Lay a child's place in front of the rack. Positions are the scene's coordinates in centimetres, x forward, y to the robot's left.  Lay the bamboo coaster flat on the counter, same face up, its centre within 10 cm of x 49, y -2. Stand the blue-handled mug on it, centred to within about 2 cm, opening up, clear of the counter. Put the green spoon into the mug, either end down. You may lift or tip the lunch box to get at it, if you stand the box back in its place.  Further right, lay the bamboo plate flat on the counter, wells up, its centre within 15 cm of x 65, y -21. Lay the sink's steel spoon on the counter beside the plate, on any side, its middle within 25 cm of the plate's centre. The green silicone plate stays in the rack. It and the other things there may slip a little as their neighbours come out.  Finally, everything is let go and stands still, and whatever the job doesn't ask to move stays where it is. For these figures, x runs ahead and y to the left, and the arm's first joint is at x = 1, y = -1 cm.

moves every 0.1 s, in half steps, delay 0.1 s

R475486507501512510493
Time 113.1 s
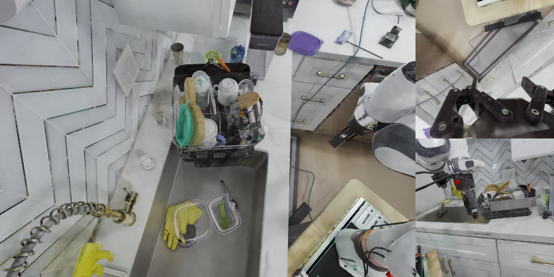C563 R615657327517598510415520452087e658572214

R450472514504526522493
R427458523504536530487
R415450530506540536493
R409448532506542536488
R408450534506544536493
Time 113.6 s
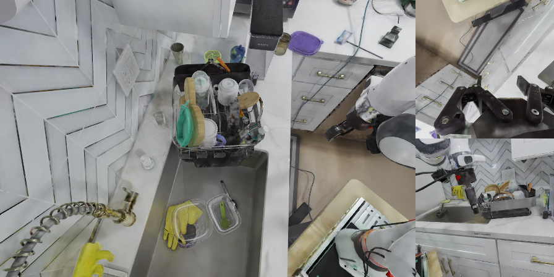C563 R606652328505599511406508467072e658571215

R407450532504544536487
R409450532504544536491
R410452534504544536487
R410454534504544536494
R408458534504544536488
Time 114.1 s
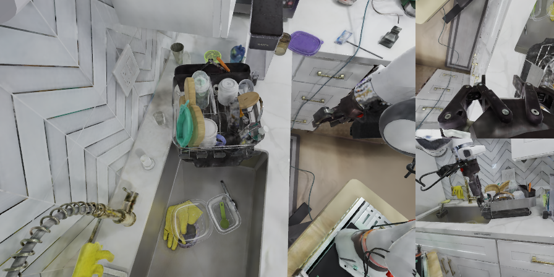C563 R590643333485598515401486493055e656570217

R406462535504544536494
R406468537504544536487
R407474539504544536492
R408482541504542536491
R409488540504540536500
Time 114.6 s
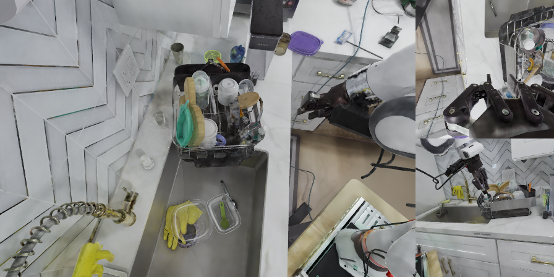C563 R574637339469592525409464519039e654569219

R413498539503540534495
R417506538503538532500
R421514537502538531494
R427516535502534529500
R436516532501532527500
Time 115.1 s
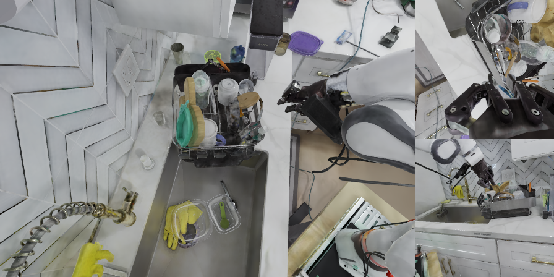C563 R558636346458583537425446537032e649567224

R459512524501522518500
R469510521500520516500
R474506520502518514500
R474504518502516514500
R478506517501514512500
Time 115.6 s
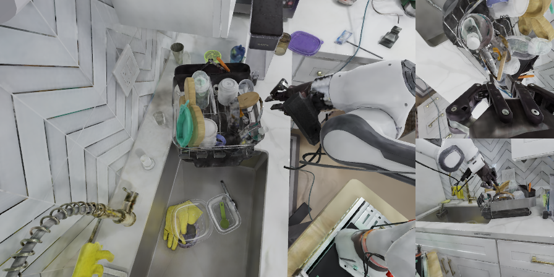C563 R550638350454578543436438545030e644566229

R482506516501514510500
R484506517501514510500
R483504515503512510500
R483504515503512510500
R489502513502510508500
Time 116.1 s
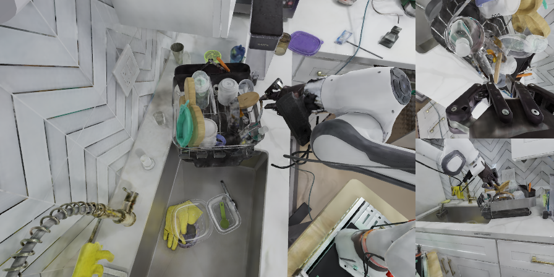C563 R545639352453575546443434548030e642565232

R495502512500508506500
R498500509499506504500
R500498508501506502500
R500496508
R500496508
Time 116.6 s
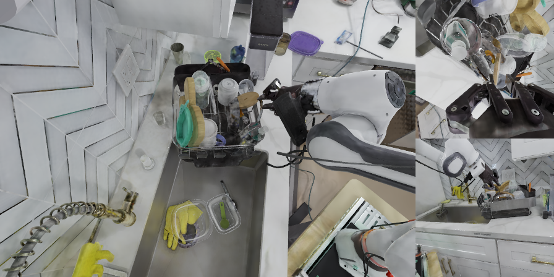C563 R544639353453574547445433550030e641565233

R502496506
R501498504
hold
hold
hold
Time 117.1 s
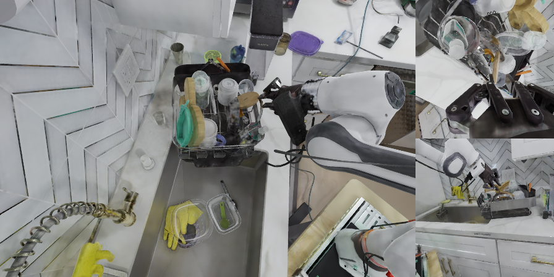C563 R545639353453574549446432550030e640565233

hold
R483522513501500502500
R468544526
R463554529
R461554532
R469542530
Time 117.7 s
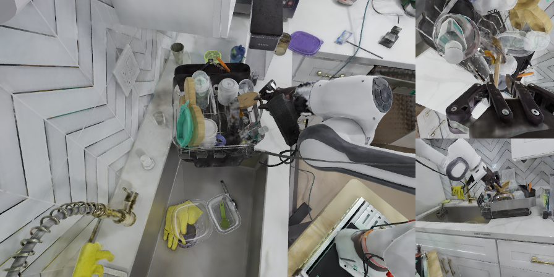C563 R542644356453573549447432550030e637565237

R476528525
R479520522
R482516518
R487512512
R492508508
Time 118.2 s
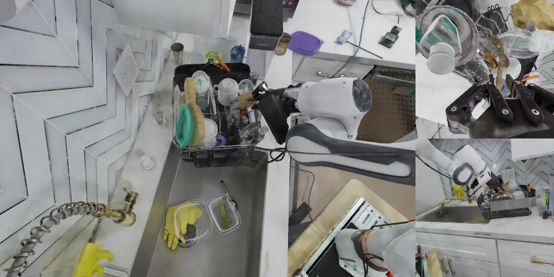C563 R538649359452573549448432551030e633564245

R495504505502498499470
R497500503502498499470
R497500503502498499472
R498500501502498499482
R501510496499498498488
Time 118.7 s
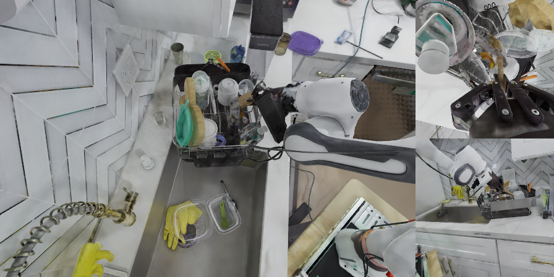C563 R537649361452572550449430550011e633565246

R503512495499498496490
R502510493499498496490
R502510493499498496490
R505510495
R505510495
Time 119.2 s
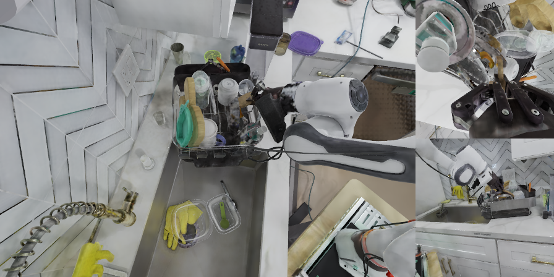C563 R536649361452572550448430549010e633565247

R505510495
R505510495
R514476484
R526444474
R534410465
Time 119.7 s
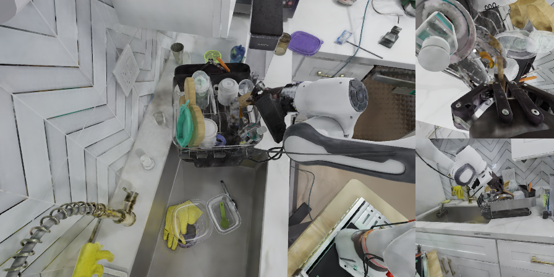C563 R536649361452572550447431549010e633565245

R541382461
R542362463
R536348465503502503490
R525378476504502505490
R516412489505504505490
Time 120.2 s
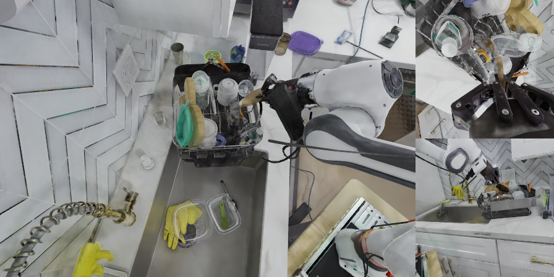C563 R542634354453575547445434551010e639565233

R506444500505504505490
R502462506504502505490
R500466506
R500466506504502505490
R498466507
